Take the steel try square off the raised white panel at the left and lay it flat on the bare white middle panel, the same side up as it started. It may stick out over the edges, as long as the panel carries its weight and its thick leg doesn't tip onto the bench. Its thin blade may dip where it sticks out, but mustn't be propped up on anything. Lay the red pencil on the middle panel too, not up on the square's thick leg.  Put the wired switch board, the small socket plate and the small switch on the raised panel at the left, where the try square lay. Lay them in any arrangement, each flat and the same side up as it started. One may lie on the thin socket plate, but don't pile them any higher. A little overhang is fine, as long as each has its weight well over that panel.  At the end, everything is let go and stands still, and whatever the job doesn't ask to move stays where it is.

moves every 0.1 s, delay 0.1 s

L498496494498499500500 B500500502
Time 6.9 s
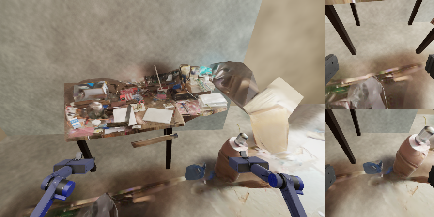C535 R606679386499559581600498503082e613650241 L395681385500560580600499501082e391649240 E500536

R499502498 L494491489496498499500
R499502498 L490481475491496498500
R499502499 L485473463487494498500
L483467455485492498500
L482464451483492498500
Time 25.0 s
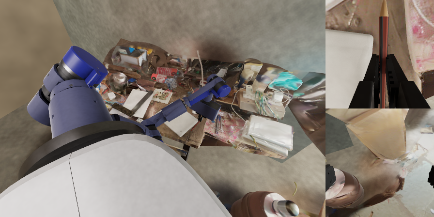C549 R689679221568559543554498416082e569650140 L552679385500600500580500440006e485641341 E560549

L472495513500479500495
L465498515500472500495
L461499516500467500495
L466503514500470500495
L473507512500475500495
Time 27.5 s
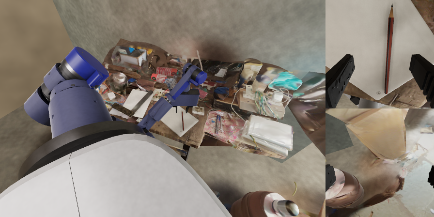C549 R689679221568559543554498416082e569650140 L523669395500600501600500507053e476645338 E560549

L437490504500476500500
L435498504500478500500
L434501504500479500500
L435501504500479500500
L435501504500478500500
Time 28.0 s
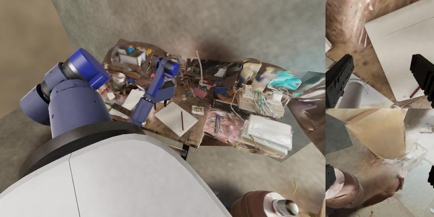C549 R689679221568559543554498416082e569650140 L489666397501600501588499548053e464649334 E560549

L434500504500478500500
L435500504500479500500
L435500504500479500500
L440500503500480500500
L444500503500481500500e473501501
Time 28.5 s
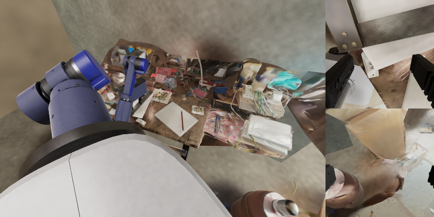C549 R689679221568559543554498416082e569650140 L455666399501600502563498578053e452651332 E560549

L461500502500487500500e478500501
L475500501500493501500
L490500501500497500500
L497500501
hold
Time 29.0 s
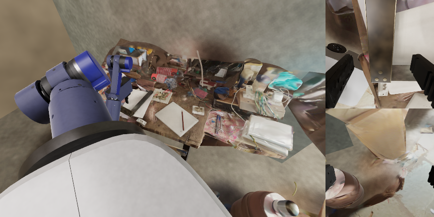C549 R689679221568559543554498416082e569650140 L443666399500600501551499586053e446651332 E560549

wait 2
L500505500
L499510500500500499500
L498517499500499498500
L498523499500499498500
L499521499e490502485
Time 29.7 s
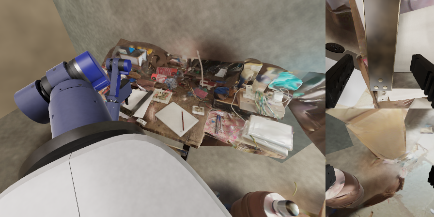C549 R689679221568559543554498416082e569650140 L442673399502600502550497586053e445651329 E560549

L500516499e489501488
L499511499
L500507500
L500504500500500500460
L500501500500500500460
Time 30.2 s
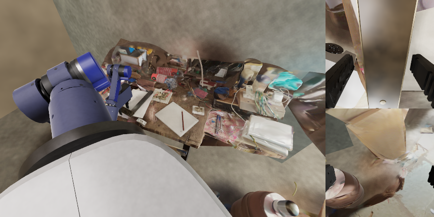C549 R689679221568559543554498416082e569650140 L442678399502600502550497586041e443652325 E560549

L500500500500500500460
L500500500500500500468
L500500500500501500468
L500500500500501500468
L500496500
L500493500
L500486500
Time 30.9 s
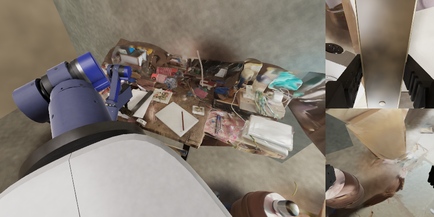C549 R689679221568559543554498416082e569650140 L442677399502600502551497586033e442651325 E560549

L500479500e492498513
L500482501e489497511
L499488501
L500494500
hold
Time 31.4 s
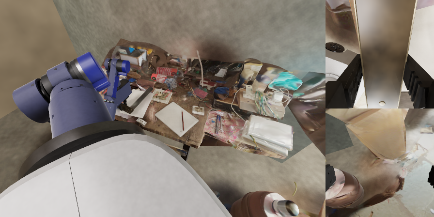C549 R689679221568559543554498416082e569650140 L442670399502600502551497586033e440651329 E560549

hold
hold
L505500501500504500490
L510500501500508500490
L521500502500519500490
L531500503500528501490e484496508
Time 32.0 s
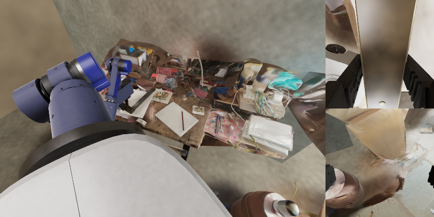C549 R689679221568559543554498416082e569650140 L447670399503600501563497578033e439650331 E560549

L538500503501532502490e482494512
L539500503501535502490
L541500503500536501490
L541500504500536501490
L542500504501536501490e490489529
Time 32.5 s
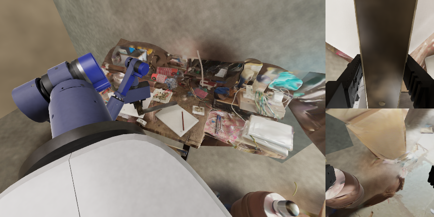C549 R689679221568559543554498416082e569650140 L468670401501600500597500523033e434647340 E560549

L542499504501536501490e490487532
L540499504501537502490
L541499505501536502490
L541500505500535501490
L540501505500536501490e505484533
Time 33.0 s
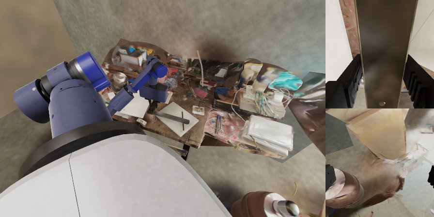C549 R689679221568559543554498416082e569650140 L490670403499600500590501456033e434641354 E560549

L534503504501535501490e500483531
L527506504501534501490
L524514503501521501490
L523520503501509501490
L514525502500504500490
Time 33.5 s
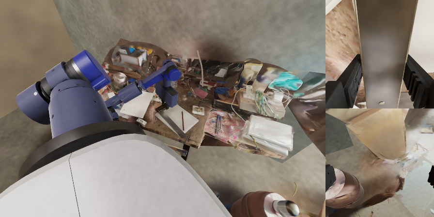C549 R689679221568559543554498416082e569650140 L505676405497600502560503420033e436636364 E560549

L505527501
L500520500
L500512499
L500505500500500500514
L499501500500500500513
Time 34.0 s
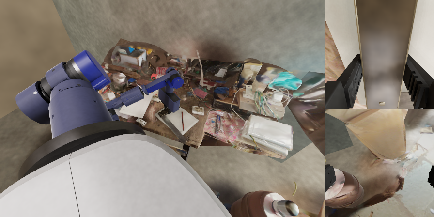C549 R689679221568559543554498416082e569650140 L507685405498600502558503419035e437637362 E560549

L500500500500500500510
hold
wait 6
L500493500
L500486500
L514479501501495499517
